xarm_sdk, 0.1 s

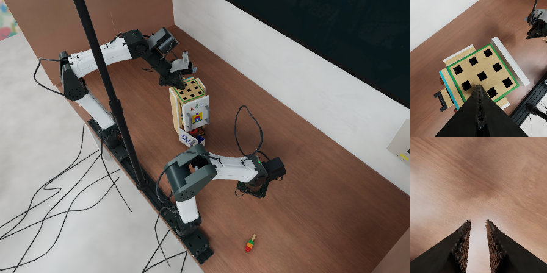R 281 -300 65, 24 14 -96, 48 -88 -1, 25. L 294 117 286, 41 -39 -82, -70 -72 -1, 0. Camera -168 -549 1070, 38 44 -81, 76 -65 0
right.set_servo_cartesian([281.4, -300.0, 64.9, -179.3, -15.9, 28.4])
right.set_gripper_position(236)
left.set_servo_cartesian([293.6, 117.5, 286.4, -179.6, -34.5, -44.4])
left.set_gripper_position(0)

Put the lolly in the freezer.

right.set_servo_cartesian([275.3, -340.0, 67.0, -182.0, -9.1, 26.2])
right.set_gripper_position(247)
left.set_servo_cartesian([290.1, 124.5, 257.6, -181.7, -28.4, -42.8])
